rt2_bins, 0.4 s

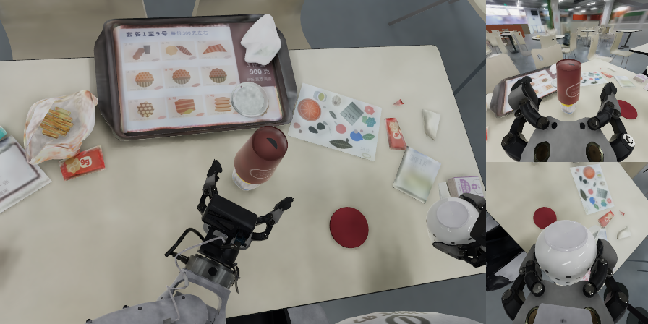R 246 -326 153, 53 49 -69, 77 -62 15, 99. L 337 52 210, 86 -50 6, -50 -87 1, 120. Camera 181 200 838, 27 -20 -94, -10 -98 18

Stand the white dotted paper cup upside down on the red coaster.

0 137 173 124 175 100 126 133 128 128 128 128 128 128 0
